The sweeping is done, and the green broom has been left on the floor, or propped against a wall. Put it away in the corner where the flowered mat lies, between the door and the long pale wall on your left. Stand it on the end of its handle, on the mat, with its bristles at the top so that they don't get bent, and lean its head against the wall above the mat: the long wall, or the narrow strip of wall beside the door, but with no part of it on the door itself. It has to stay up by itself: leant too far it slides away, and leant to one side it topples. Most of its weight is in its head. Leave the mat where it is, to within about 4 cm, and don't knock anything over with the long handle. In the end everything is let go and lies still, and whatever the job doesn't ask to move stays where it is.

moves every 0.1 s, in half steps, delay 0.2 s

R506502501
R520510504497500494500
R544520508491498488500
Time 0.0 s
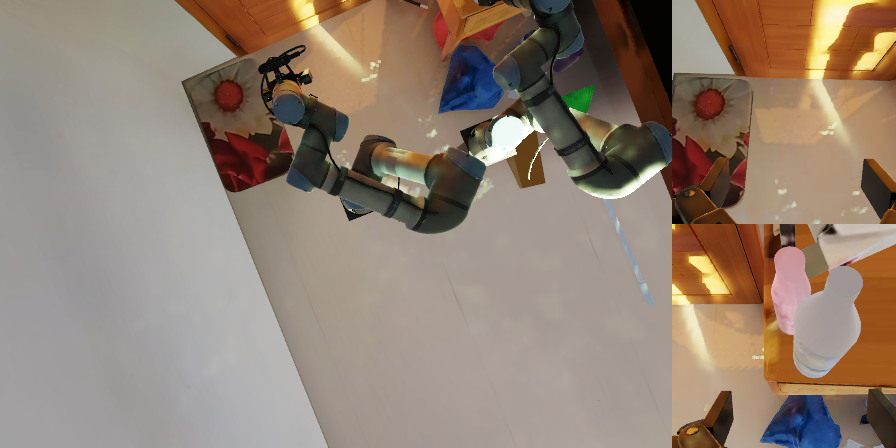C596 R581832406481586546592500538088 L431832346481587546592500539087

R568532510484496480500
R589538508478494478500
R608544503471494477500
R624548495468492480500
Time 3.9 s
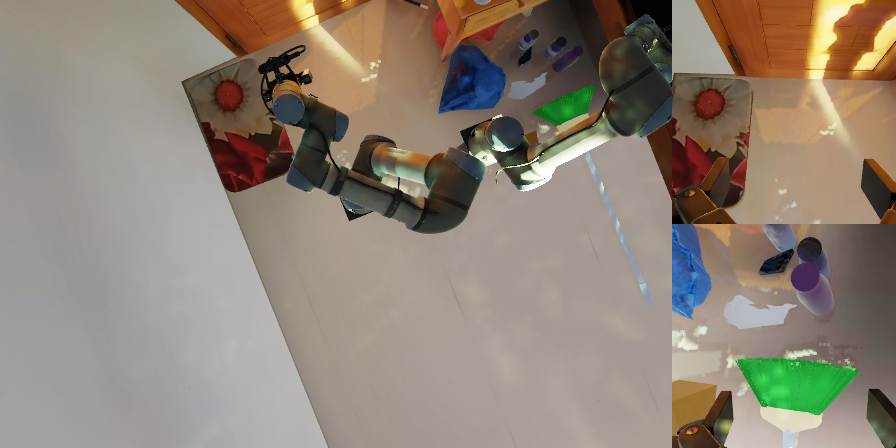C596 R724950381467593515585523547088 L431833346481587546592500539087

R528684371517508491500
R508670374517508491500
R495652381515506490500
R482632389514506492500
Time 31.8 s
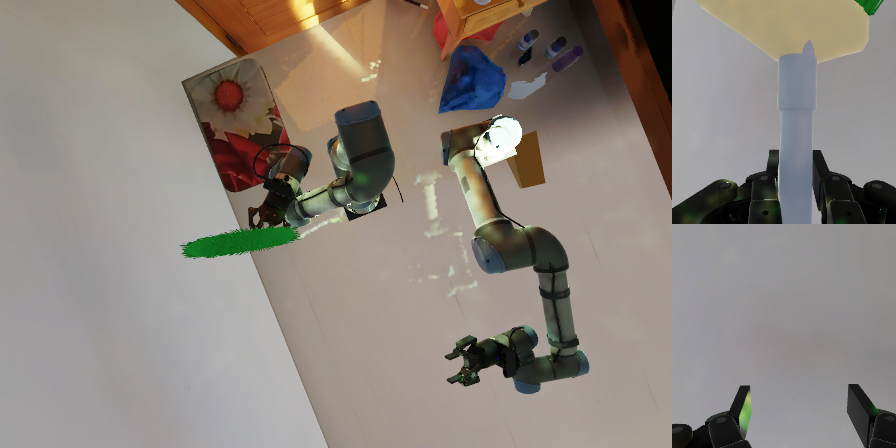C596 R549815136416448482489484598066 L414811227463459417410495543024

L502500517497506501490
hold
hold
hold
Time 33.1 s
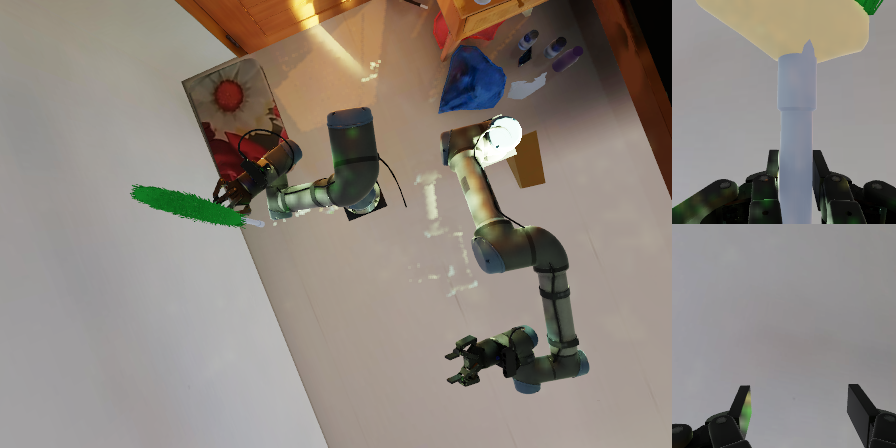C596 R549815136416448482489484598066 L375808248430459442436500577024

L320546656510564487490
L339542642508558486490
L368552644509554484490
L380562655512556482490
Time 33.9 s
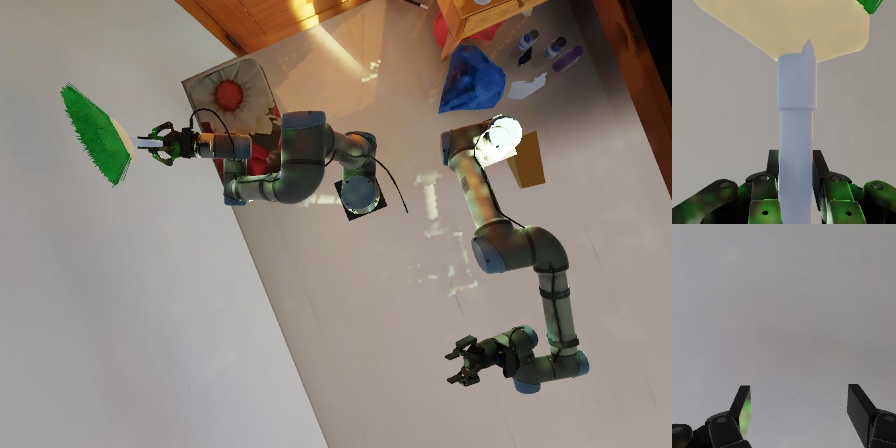C596 R549815136416448482489484598066 L318827302402480506507494600023

L496504511
hold
hold
hold
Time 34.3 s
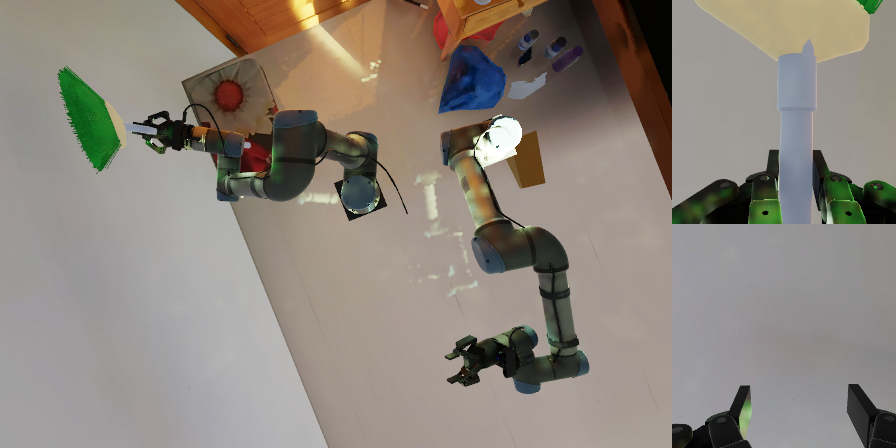C596 R549815136416448482489484598066 L313831311403483515517491598023

hold
L496504500
L490510497
L486514497501500498490
L487512495
L489512496
L489512496501500498490
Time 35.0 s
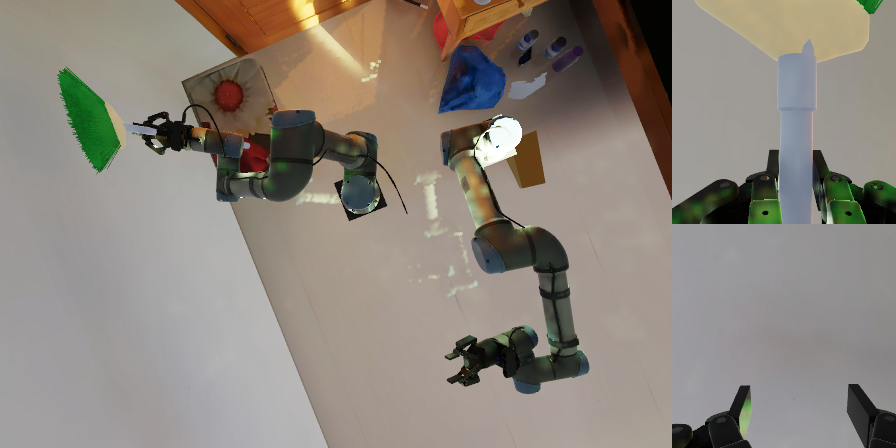C596 R549815136416448482489484598066 L311833311402484515517490598023

L489510496
L489508496
L490508497
L492508498501500498490
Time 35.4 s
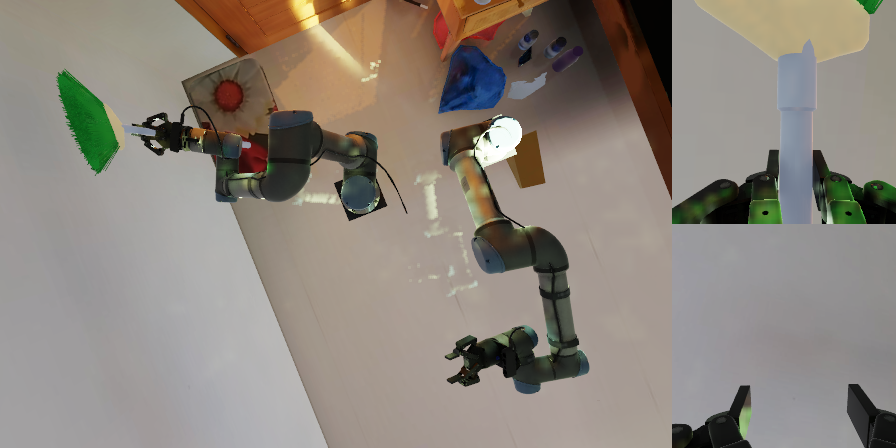C596 R549815136416448482489484598066 L310834310402484515516490598023

L492508498
L492508498
L492506498
L495504497
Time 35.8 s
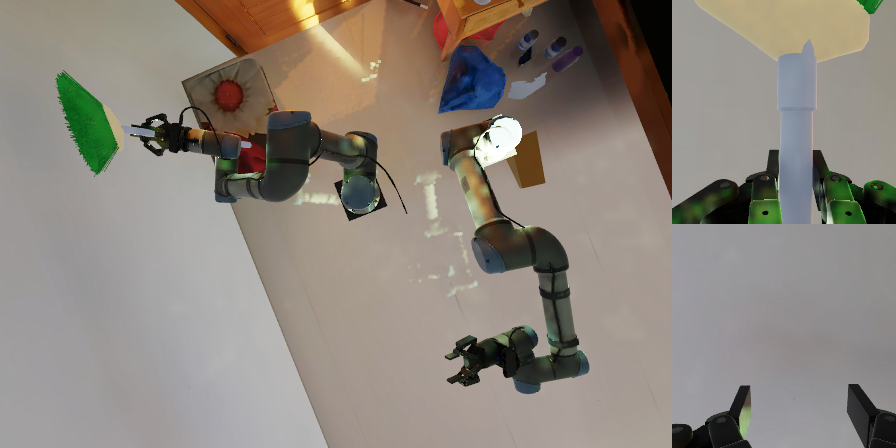C596 R549815136416448482489484598066 L309836310402485515516489598023

L495504497
L495504497
L494506499
L494504499501500498490
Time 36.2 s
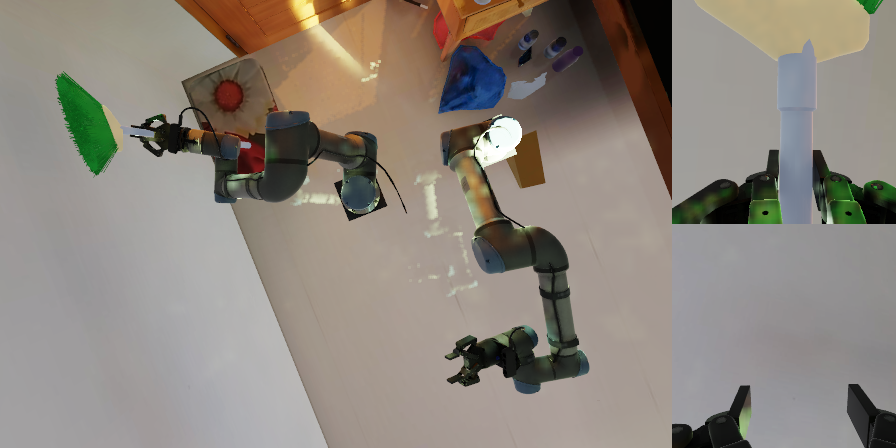C596 R549815136416448482489484598066 L308836310402485515516489598023

L494506499
L495506497
L495502497
L495504497
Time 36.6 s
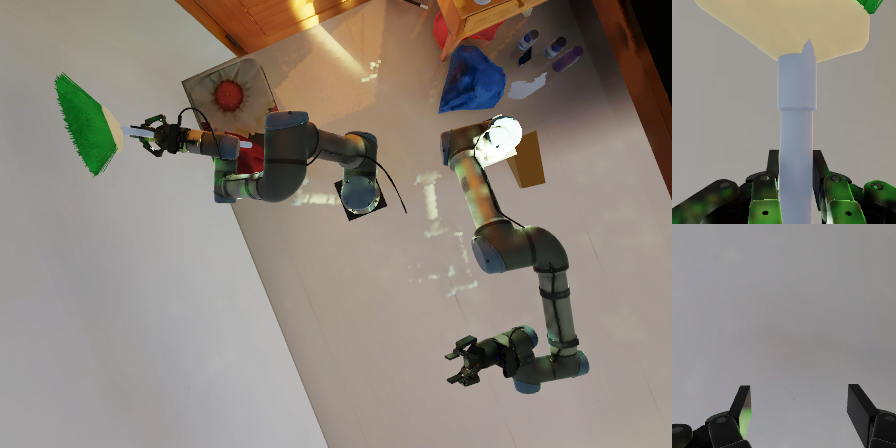C596 R549815136416448482489484598066 L307837310402486515516489598023

L494504499
L494506499
L495504497
L497502498
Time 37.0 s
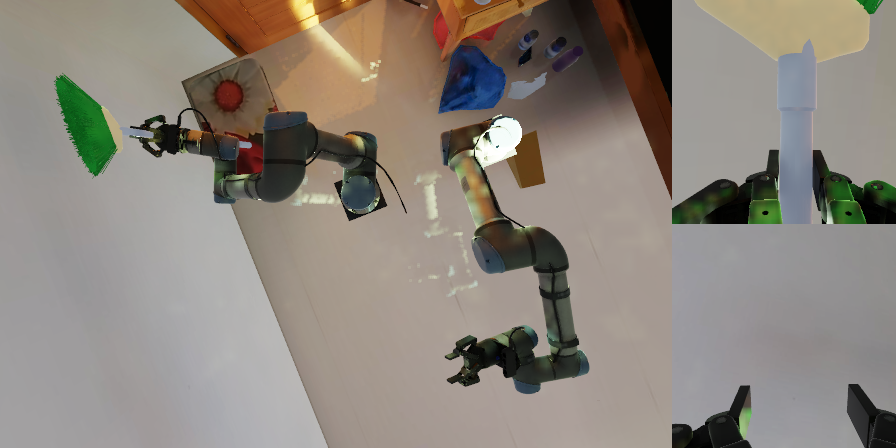C596 R549815136416448482489484598066 L307838309402486515516489598023

hold
L498502499501500498540
L498502499501500498540
L498500499501500498540
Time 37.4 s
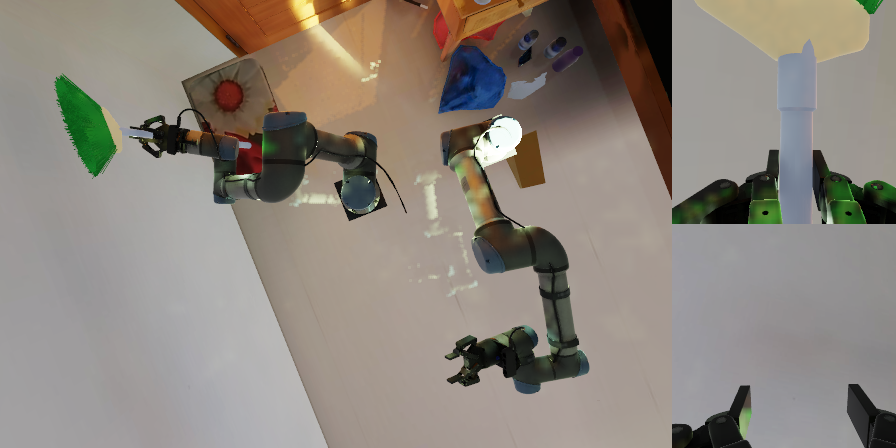C596 R549815136416448482489484598066 L306838309402486515516489598023

L500500500500500500531
L500500500500500500518
L500500500500500500505
hold
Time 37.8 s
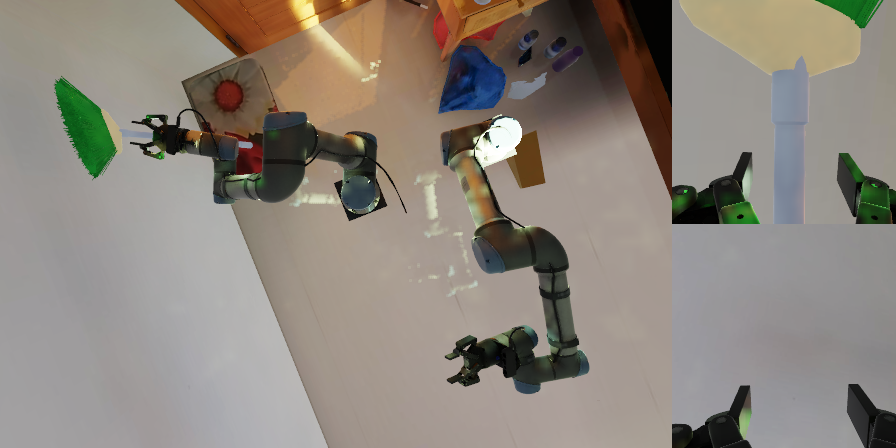C596 R549815136416448482489484598066 L306838309402486515516488598062

hold
hold
hold
hold
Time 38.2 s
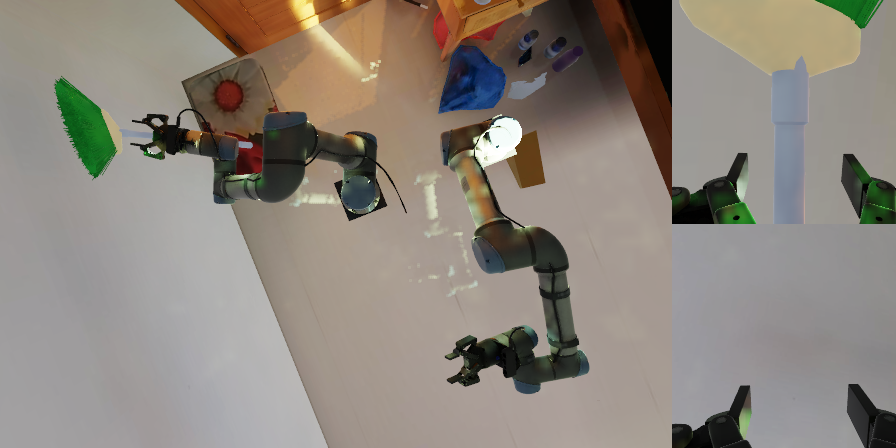C596 R549815136416448482489484598066 L306838309402487515516488598065

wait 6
L515498497
L556498490
L609498481
L642498478
L641500480
L601502487
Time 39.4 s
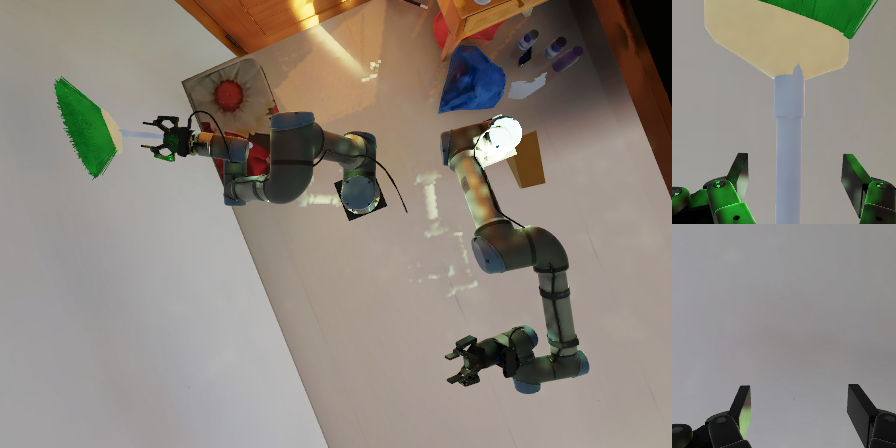C596 R549815136416448482489484598066 L318838307402487515516488598065

L550502493
L512500500
hold
hold
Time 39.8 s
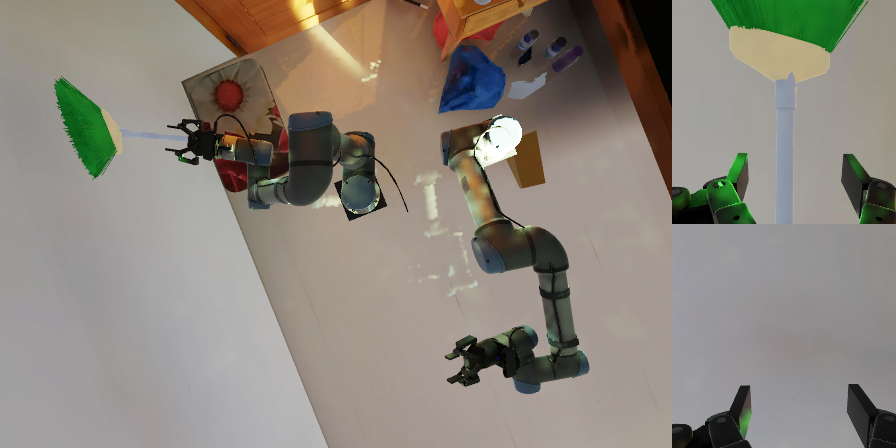C596 R549815136416448482489484598066 L334838305402487515516488598065

hold
hold
hold
hold
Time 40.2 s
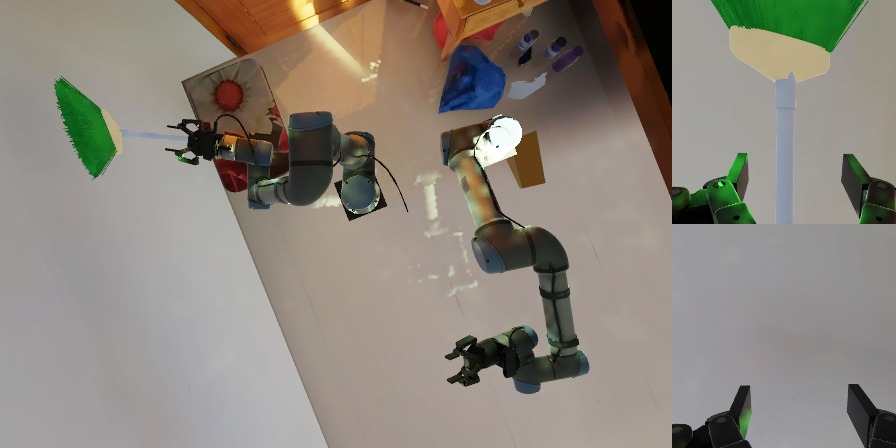C596 R549815136416448482489484598066 L334838305402487515516488598065

hold
hold
hold
hold
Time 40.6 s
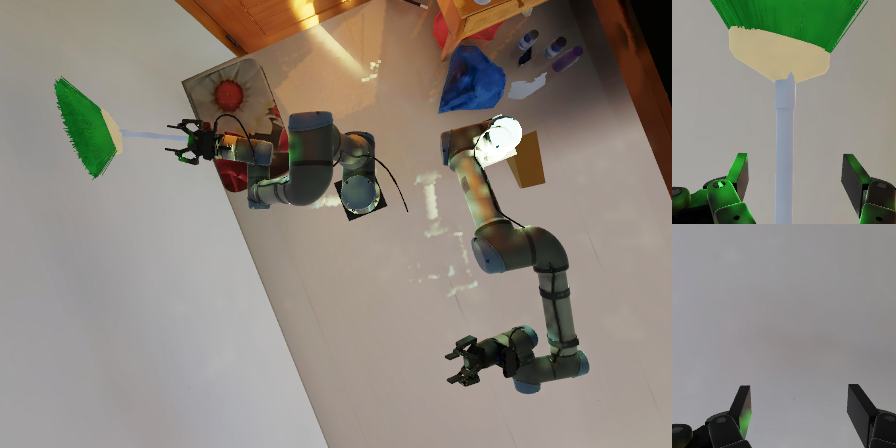C596 R549815136416448482489484598066 L334838305402487515516488598065

hold
hold
hold
hold
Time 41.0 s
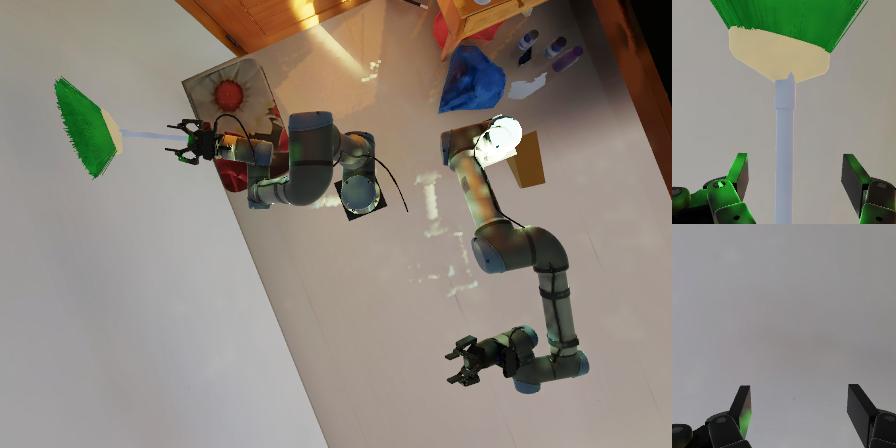C596 R549815136416448482489484598066 L334838305402487515516488598065

done
